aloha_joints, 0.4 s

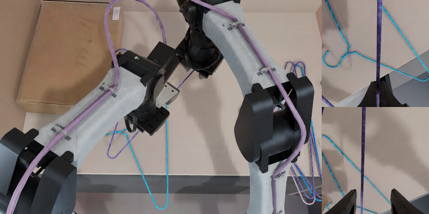R joints 19 124 115 -81 0 53, 394 -72 163, -1 0 -100, -56 -83 1, 36. L joints -31 98 74 -67 0 8, 258 56 144, -2 1 -100, -63 -78 0, 3. Camera 18 15 836, 38 0 -93, 1 -100 0
[-0.537, 1.713, 1.296, -1.176, 0.003, 0.141, 0.04, 0.334, 2.167, 1.998, -1.415, -0.003, 0.932, 0.40]

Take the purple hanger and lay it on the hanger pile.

[-0.538, 1.719, 1.303, -1.174, 0.001, 0.140, 0.00, 0.378, 2.196, 1.993, -1.380, 0.007, 1.057, 0.40]
